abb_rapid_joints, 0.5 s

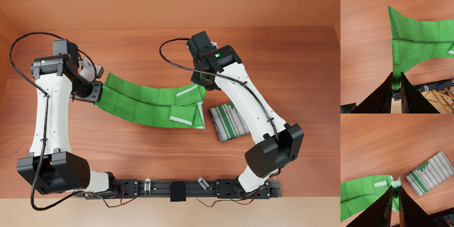R joints 27 104 100 -73 13 46, 366 -111 203, 30 -11 -95, -36 -93 -1, 12. L joints 8 93 90 -81 6 20, 305 278 209, 12 -9 -99, -20 -98 6, 12. Camera 12 12 890, 32 1 -95, 0 -100 -1
T_ROB_R: MoveAbsJ [26.6,104.4,100.3,-72.6,12.9,45.6], vmax, fine, tool0;
T_ROB_R: g_MoveTo 11.6;
T_ROB_L: MoveAbsJ [7.7,93.3,89.9,-81.0,6.1,19.8], vmax, fine, tool0;
T_ROB_L: g_MoveTo 11.7;

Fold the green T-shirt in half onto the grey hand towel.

T_ROB_R: MoveAbsJ [13.8,97.1,94.7,-68.7,7.5,28.3], vmax, fine, tool0;
T_ROB_R: g_MoveTo 0.0;
T_ROB_L: MoveAbsJ [-8.9,86.9,87.4,-80.8,2.4,-2.1], vmax, fine, tool0;
T_ROB_L: g_MoveTo 0.0;
